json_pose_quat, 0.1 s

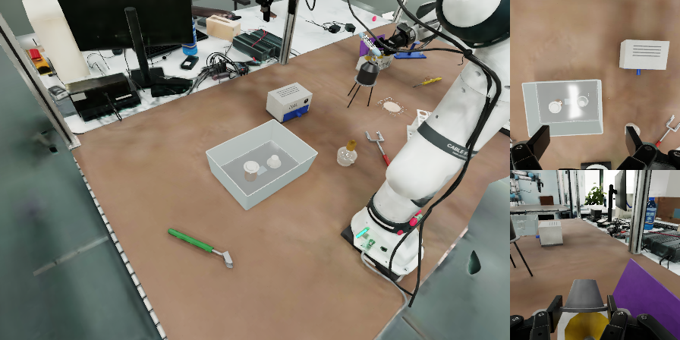R 655 -345 121, 31 91 -26, 95 -32 0, 56. L 541 537 486, -3 -4 -100, -3 -100 5, 89. Camera -57 1133 788, 48 -45 -76, -62 -78 7
{"right": {"position": [0.655, -0.345, 0.121], "rotation": [0.353, -0.645, -0.463, -0.495], "gripper": 0.056}, "left": {"position": [0.541, 0.537, 0.486], "rotation": [0.023, 0.999, -0.015, -0.017], "gripper": 0.089}}

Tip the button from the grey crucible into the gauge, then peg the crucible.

{"right": {"position": [0.654, -0.348, 0.149], "rotation": [0.352, -0.647, -0.467, -0.490], "gripper": 0.016}}
